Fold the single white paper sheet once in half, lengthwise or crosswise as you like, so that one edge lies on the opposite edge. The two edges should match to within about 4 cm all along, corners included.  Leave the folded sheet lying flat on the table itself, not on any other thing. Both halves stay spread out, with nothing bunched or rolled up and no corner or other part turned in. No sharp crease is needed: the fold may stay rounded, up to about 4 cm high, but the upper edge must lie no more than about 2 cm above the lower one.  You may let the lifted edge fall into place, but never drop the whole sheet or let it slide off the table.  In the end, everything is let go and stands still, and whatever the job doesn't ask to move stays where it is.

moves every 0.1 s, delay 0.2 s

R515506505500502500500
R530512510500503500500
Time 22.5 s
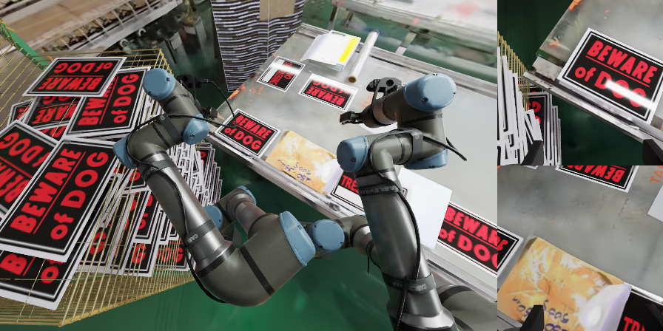C563 R591639364505588548599503485087 L446643384507589546599499487087

R550521517499505500493
R558524520499506500493
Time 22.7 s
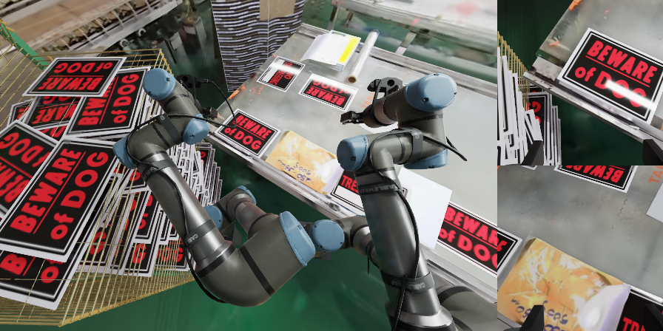C563 R594640365505588548599503484087 L446643384507589546599499487087

R566528522499507500489
R566528521499507500500
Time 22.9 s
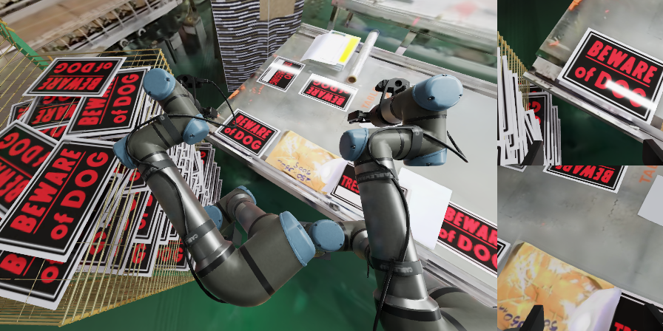C563 R604644368507588547598503481084 L446643384507589546599499487087

R566529521499507500492
R565527522499507500500
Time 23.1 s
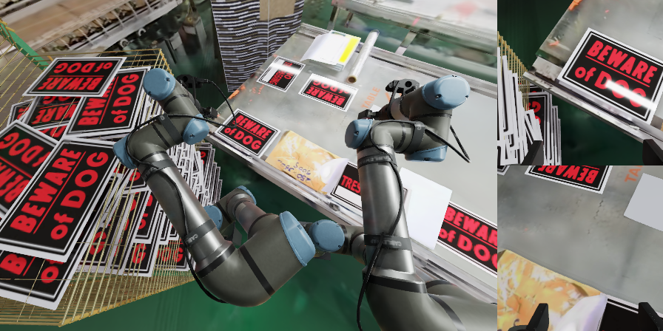C563 R616649372509588547597503476078 L446643384507589546599499487087

R565527523499507500492
R565528523499507500495
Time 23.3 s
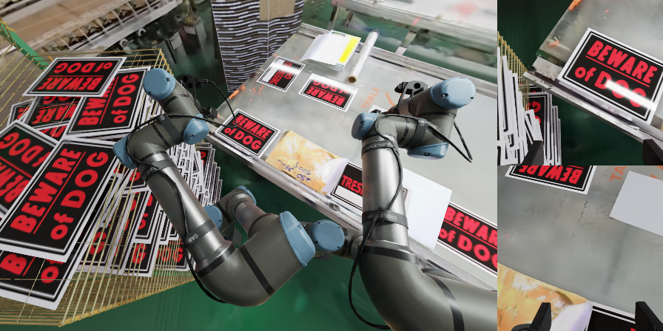C563 R628655376511589545596503472074 L446643384507589546599499487087

R565529522499507500492
R565529522499507500495
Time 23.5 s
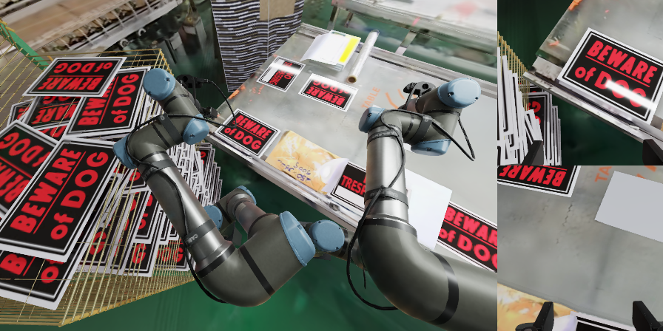C563 R640660380513589544595502468070 L446643384507589546599499487087

R565529522499507500492
R565529522499507500495
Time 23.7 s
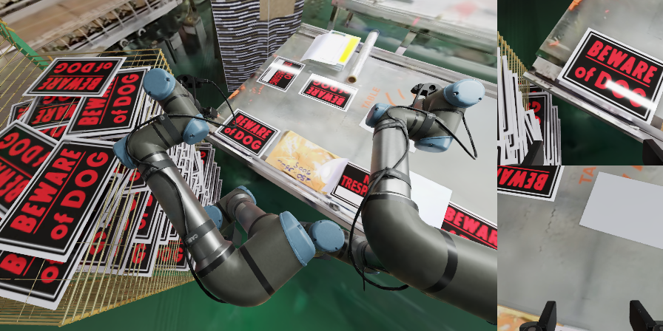C563 R652665384515589543593502463066 L446643384507589546599499487087

R565530521499506500492
R564531522499506500495
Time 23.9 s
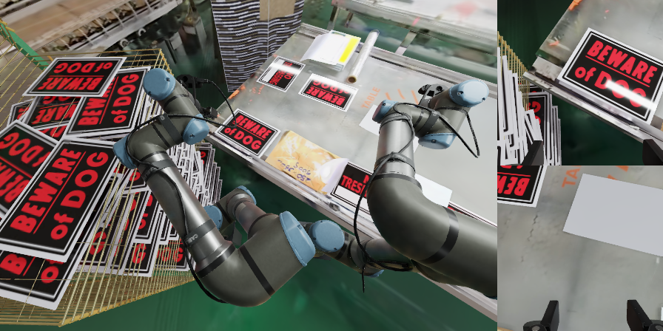C563 R664671388517590541591502459062 L446643384507589546599499487087

R564532522500507500491
R564533522500507500495
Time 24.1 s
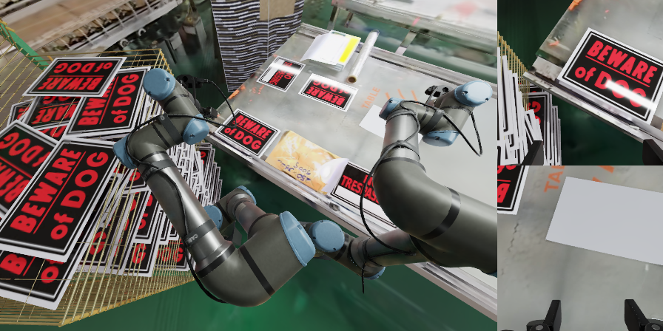C563 R676676391518590540589502455058 L446643384507589546599499487087

R564533521499507500491
R563534521499507500500
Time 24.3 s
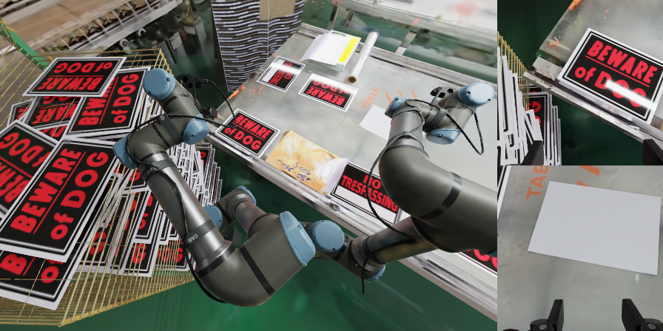C563 R687682395520590539587502451053 L446643384507589546599499487087

R563535521499507500492
R563537520499507500500
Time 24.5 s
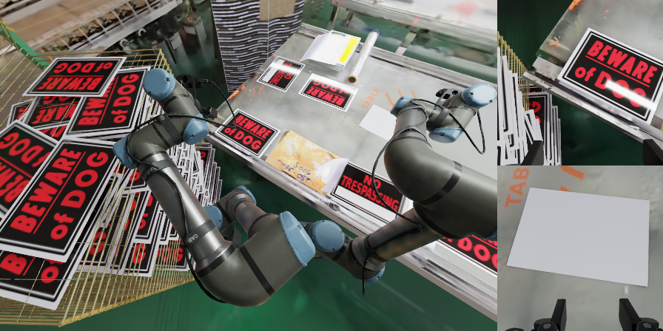C563 R699688399521590538585502448049 L446643384507589546599499487087

R562538520499507500492
R560540519499507500495
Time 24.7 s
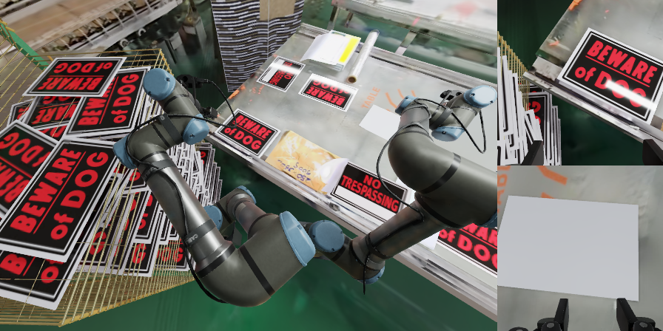C563 R711695403523590536583501444045 L446643384507589546599499487087

R558542519499507500493
R556543518499506500500
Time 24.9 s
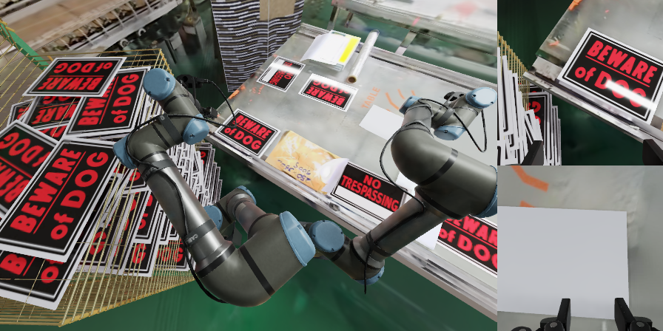C563 R722702407525591535580501440041 L446643384507589546599499487087

R550543516499503500500
R545542514
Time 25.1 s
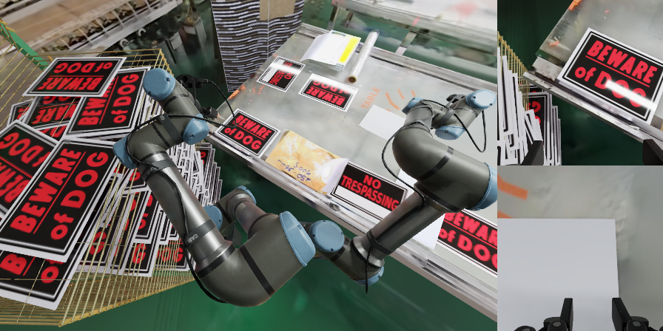C563 R732709410526591533578501437037 L446643384507589546599499487087

R535539512
R528537510
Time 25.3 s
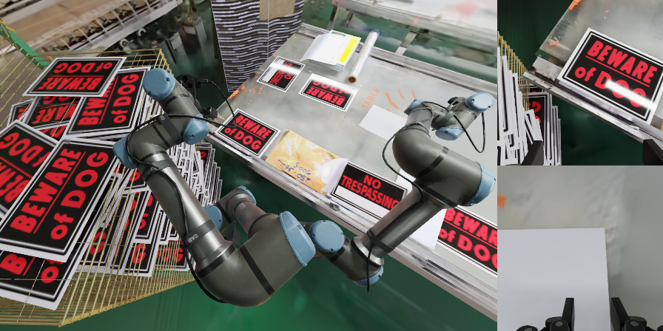C563 R742717413527591532576500435036 L446643384507589546599499487087

R518532506
R513529504
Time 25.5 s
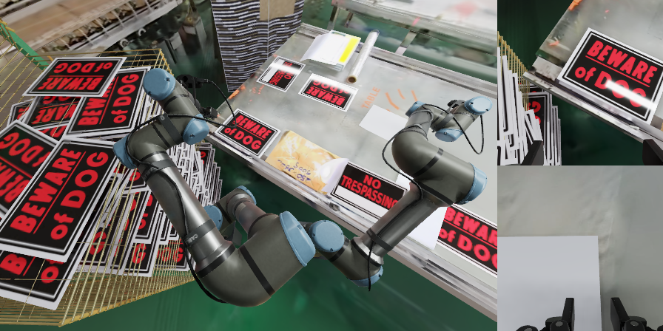C563 R748724415527591532577500436036 L446643384507589546599499487087

R507520502
R504516502
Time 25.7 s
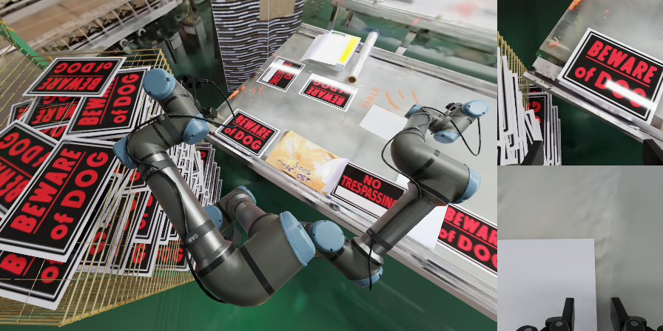C563 R751730416527591532577500436036 L446643384507589546599499487087

R501508501
R501504501
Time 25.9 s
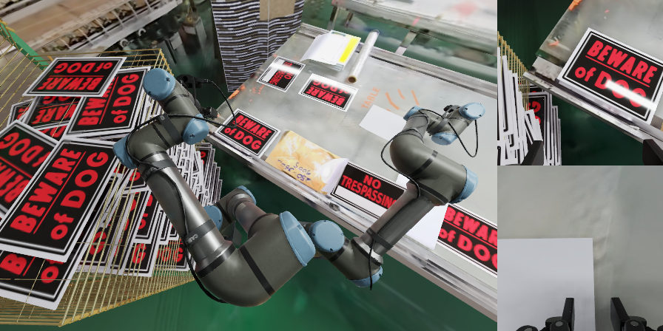C563 R752734416527591532577500436036 L446643384507589546599499487087

hold
hold
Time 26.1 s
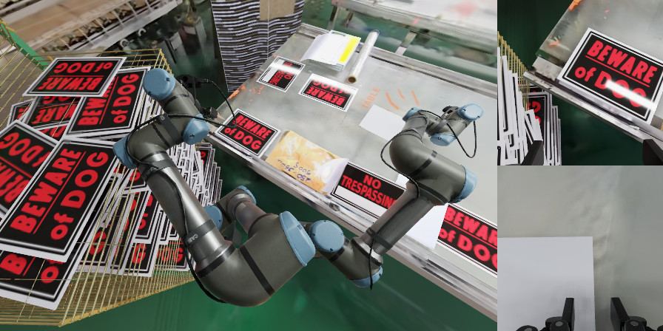C563 R752735416527591532577500436036 L446643384507589546599499487087

hold
R499505500
R497509499
R497514499
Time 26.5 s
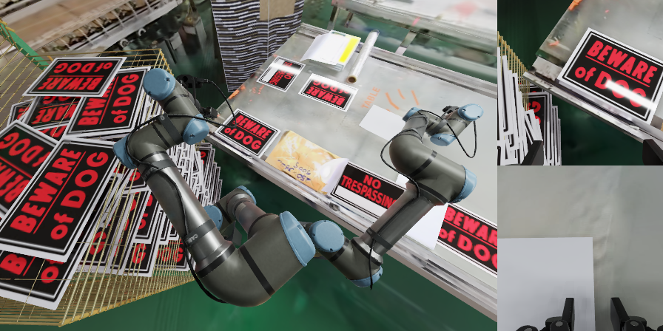C563 R753735417527591532577500436036 L446643384507589546599499487087

R498515500
R499513501
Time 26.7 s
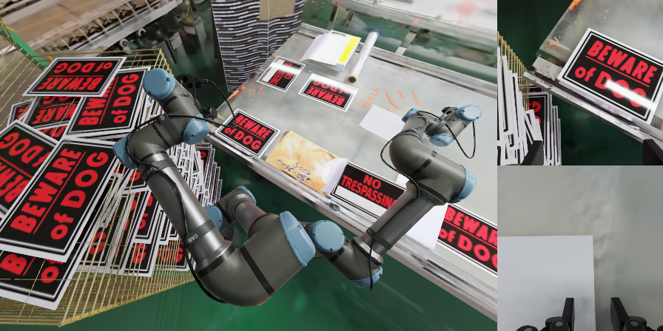C563 R752737416527591532577500436036 L446643384507589546599499487087

R499512500
R499509500
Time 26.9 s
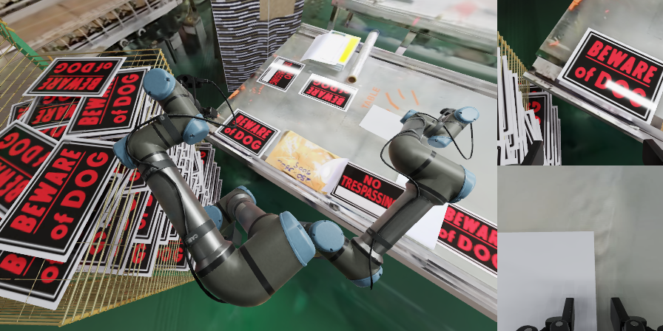C563 R752739416527591532577500436036 L446643384507589546599499487087

R499508500
R499505500500500500464
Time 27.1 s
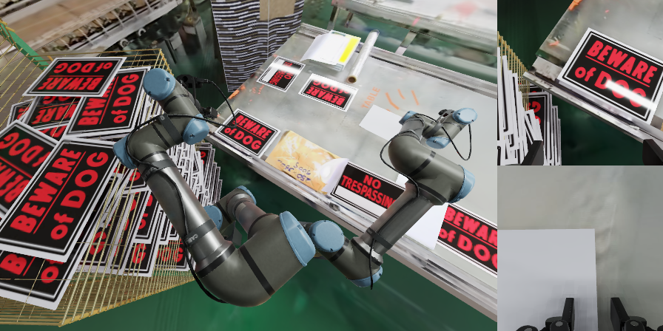C563 R752741416527591532577500436036 L446643384507589546599499487087

R499503500500500500464
R499501500500500500464
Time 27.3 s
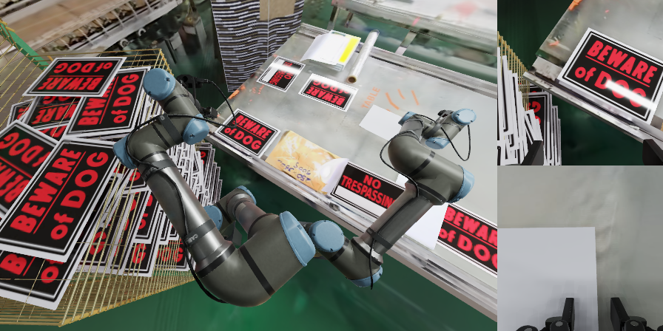C563 R752742416527591532577500436036 L446643384507589546599499487087

R499502499500500501479
R498502500500500501492
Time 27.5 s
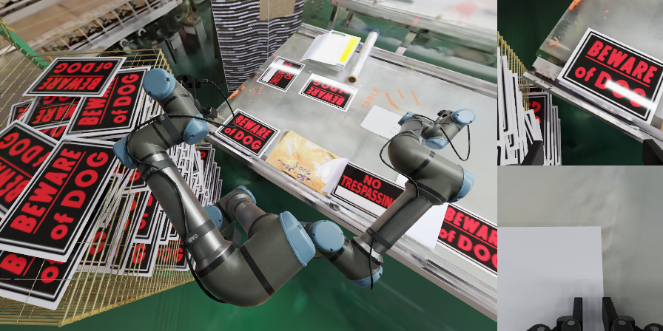C563 R752742416527591532577500436014 L446643384507589546599499487087

R499501500500500501491
R500496500500500500491
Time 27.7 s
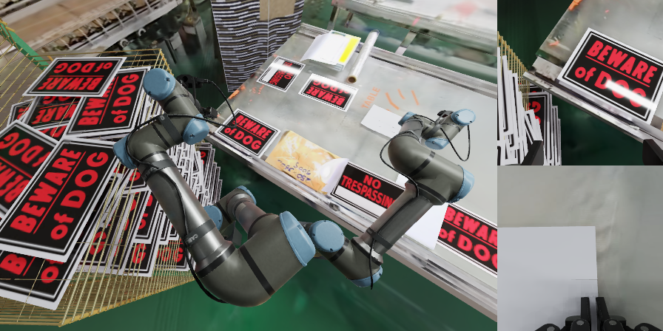C563 R752742416527591532577500436009 L446643384507589546599499487087

R499492500
R499484501
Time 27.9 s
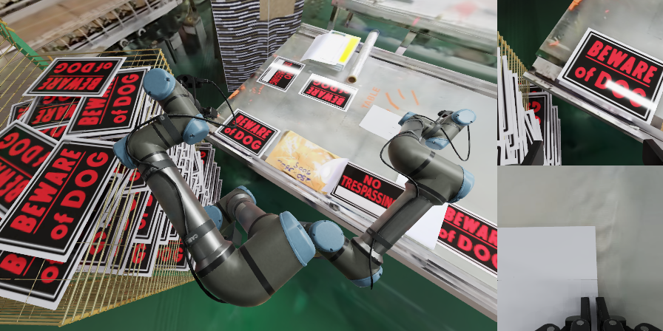C563 R752742416526591532577501436009 L446643384507589546599499487087

R498476501
R498476503
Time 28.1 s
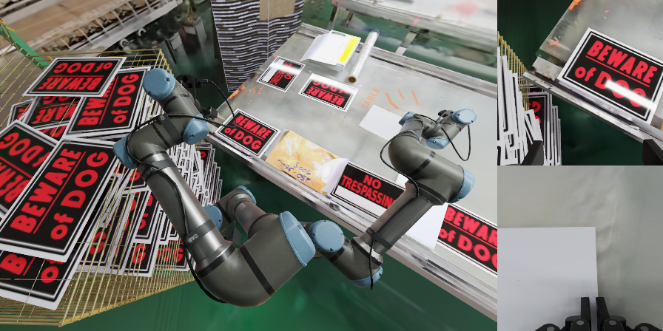C563 R752741416526591532577501436009 L446643384507589546599499487087

R498477503
R499487502
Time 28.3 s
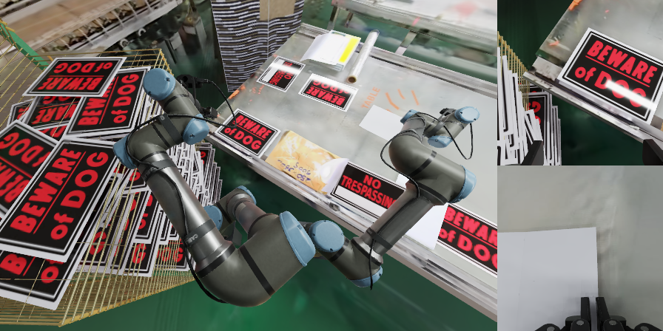C563 R751737416526591532577501436009 L446643384507589546599499487087

R500491501
R500496501
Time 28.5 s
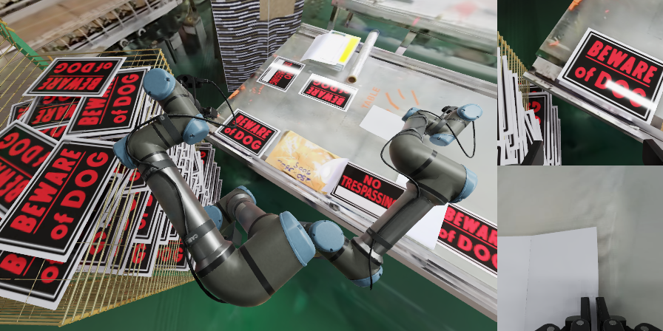C563 R751734417526591532577501436009 L446643384507589546599499487087

R500496501
R500497501
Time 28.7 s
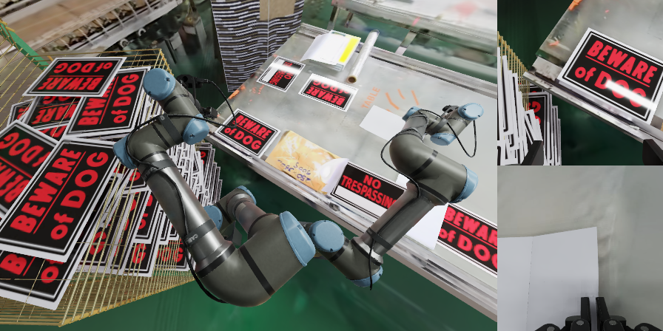C563 R751734417526591532577501436009 L446643384507589546599499487087

R500497501
R500497501
R500497501
R500498500
hold
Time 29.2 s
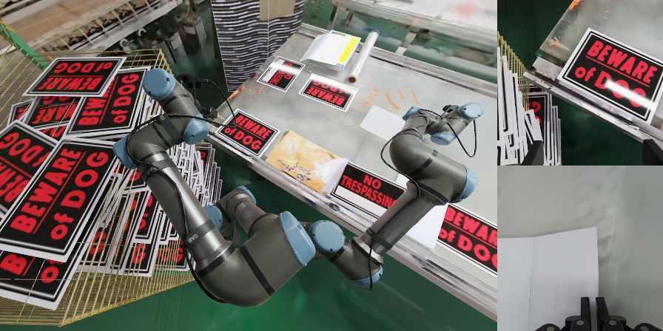C563 R751733417526591532577501436009 L446643384507589546599499487087

R498489502498500498491
R495481503496500496491
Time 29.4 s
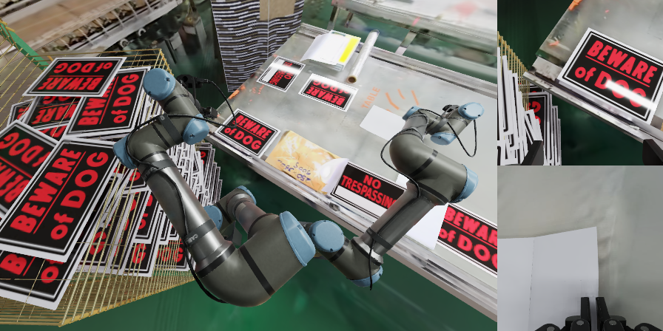C563 R751733417526591533577501436009 L446643384507589546599499487087

R490468508493500493491
R487462510493500491491
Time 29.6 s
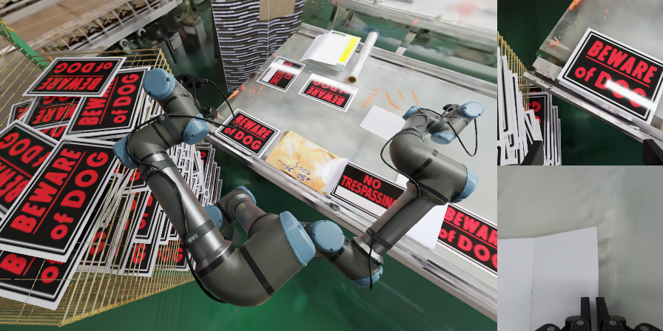C563 R751731417528591531577499436009 L446643384507589546599499487087

R481459515491500490491
R477458517491500489491
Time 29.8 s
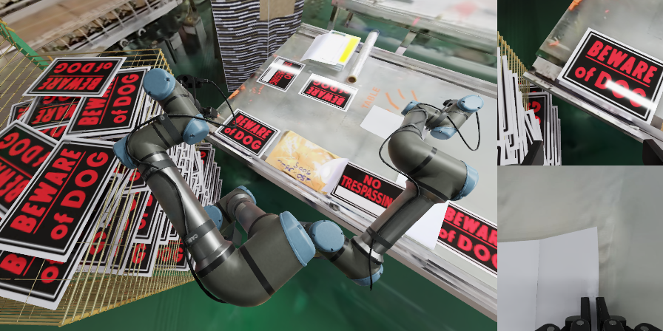C563 R749725419532591527576492436009 L446643384507589546599499487087

R472462522491500489491
R470464524491500489491
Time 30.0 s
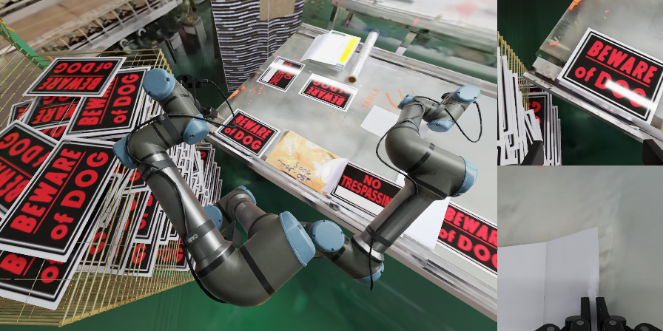C563 R745717422538590522576484437009 L446643384507589546599499487087

R466472527491500490491
R465475529491500490491
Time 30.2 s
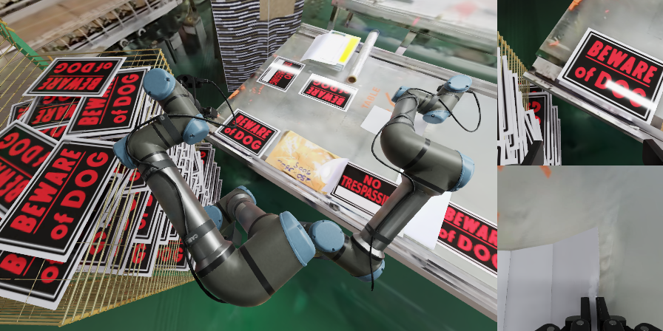C563 R740709426545588517574475438009 L446643384507589546599499487087

R463481531492500490491
R461486532491500489491
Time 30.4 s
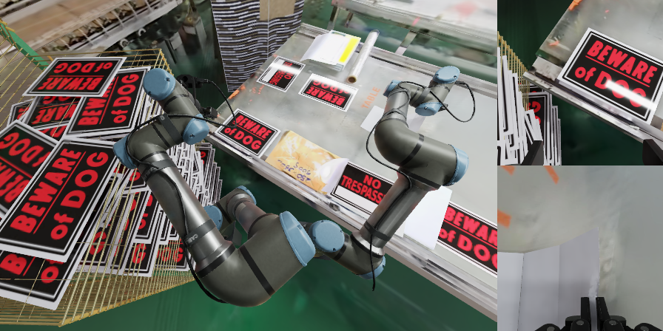C563 R734704431550586512572466440009 L446643384507589546599499487087

R460494532491500489491
R460498533491500489491
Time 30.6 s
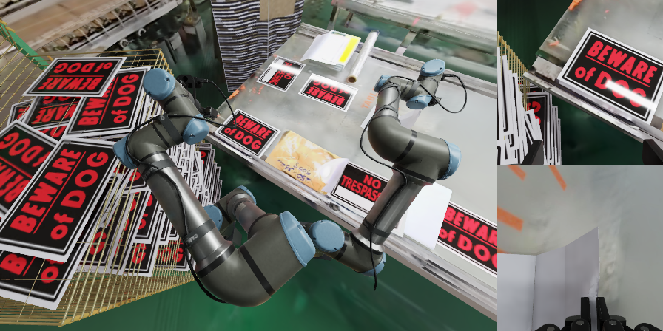C563 R727701437556583507570458442009 L446643384507589546599499487087

R461509533491500490491
R461514533491500490491
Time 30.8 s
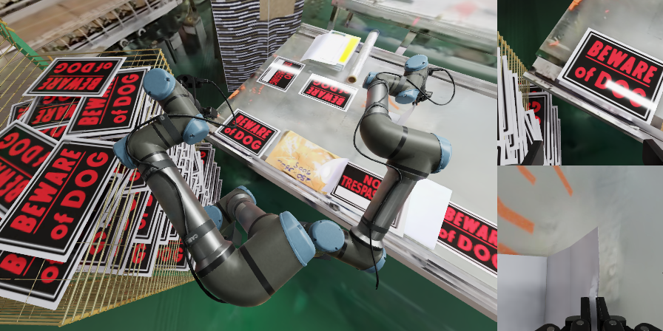C563 R720699443562579503566450444009 L446643384507589546599499487087

R462522531491500490491
R464526530491500490491
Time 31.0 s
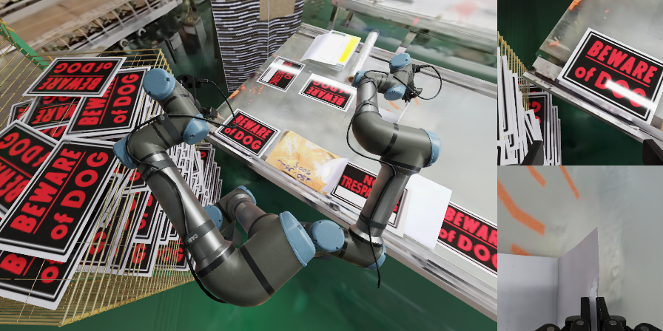C563 R713700449567575499563443447009 L446643384507589546599499487087

R467533527491500490491
R469536525491500490491
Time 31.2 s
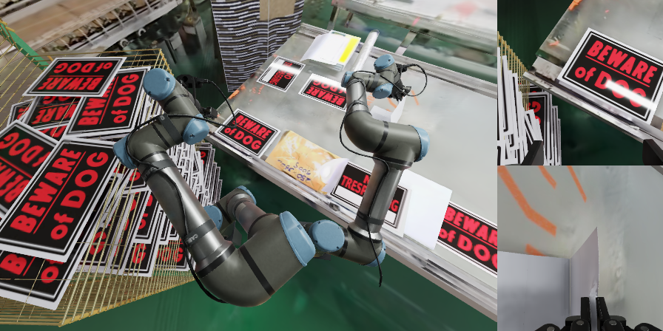C563 R706704455571570495559436451009 L446643384507589546599499487087

R474539521492500490491
R478538518492500491491
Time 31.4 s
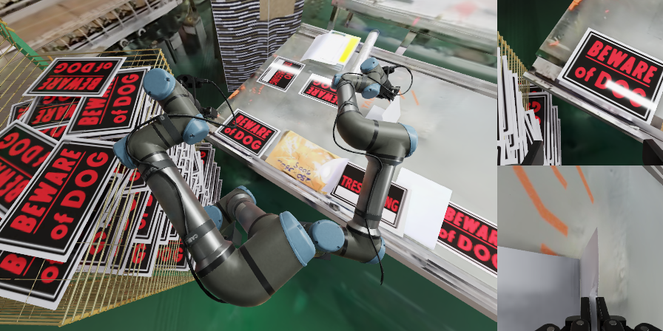C563 R700709460576565491555430455009 L446643384507589546599499487087

R484536513493500492491
R487533511494500493491
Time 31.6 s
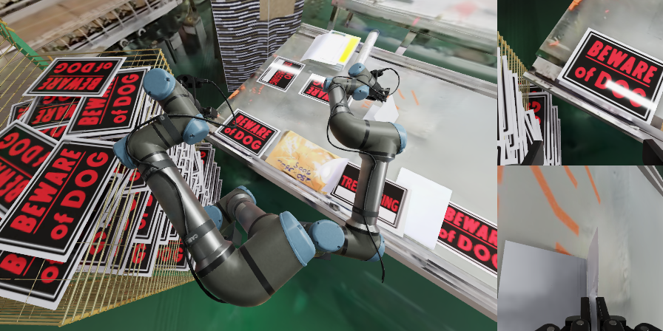C563 R695716464580559488550424458009 L446643384507589546599499487087

R491528507495500495491
R493524505496500496491
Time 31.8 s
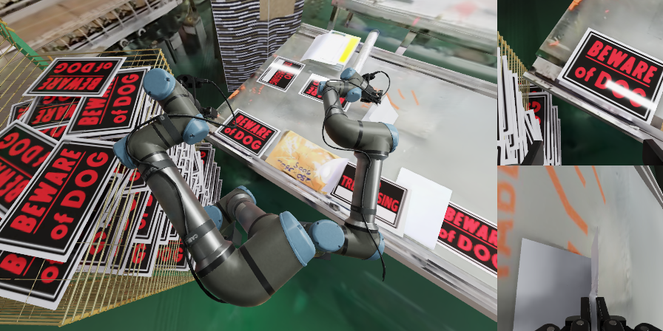C563 R692721466583555485546420461009 L446643384507589546599499487087

R496518503497500497491
R497514502498500497491
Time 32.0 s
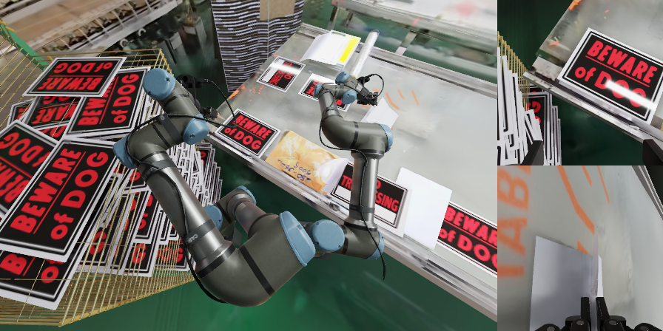C563 R691726468584551484543418464009 L446643384507589546599499487087

R499508501
R499506500
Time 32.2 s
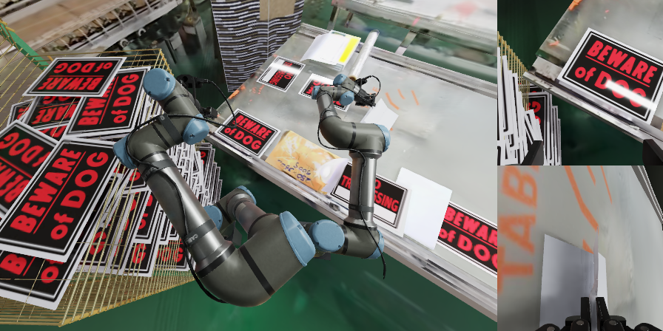C563 R690728468585549483542416465009 L446643384507589546599499487087

R500504500
R500504499
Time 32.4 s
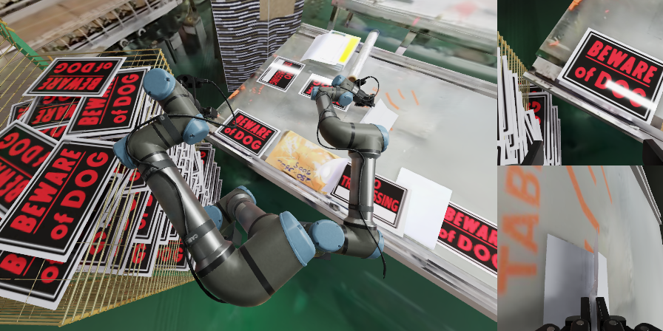C563 R690729469586548483541416465009 L446643384507589546599499487087

R500503499
R500503499
R500503499
R500503499
R500503499
R500503499
R500503499
hold
R500500500500500500527
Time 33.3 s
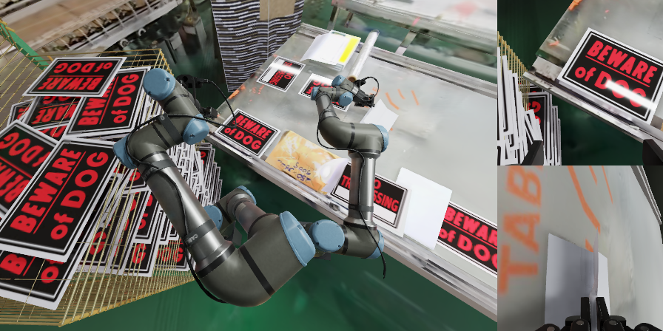C563 R689730469586548483541415465009 L446643384507589546599499487087

R499499500500500500527
R491494499503501504527
